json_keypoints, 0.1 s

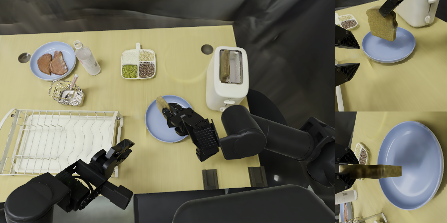R 407 60 150, 62 35 -70, -50 87 0, 15. L 276 198 156, 52 -42 -74, -62 41 -67, 29. Camera 154 73 844, 33 -2 -94, -6 -100 0
{"right": {"points": [332.3, 17.4, 234.4, 415.5, 44.7, 150.4, 398.0, 75.2, 150.4]}, "left": {"points": [213.9, 249.2, 245.1, 261.0, 208.4, 139.7, 291.5, 188.5, 172.3]}}

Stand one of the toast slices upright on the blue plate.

{"right": {"points": [331.9, 15.8, 226.5, 414.0, 44.5, 142.1, 397.5, 73.0, 142.2]}, "left": {"points": [213.9, 249.4, 245.1, 260.8, 208.7, 139.4, 291.9, 188.4, 172.8]}}
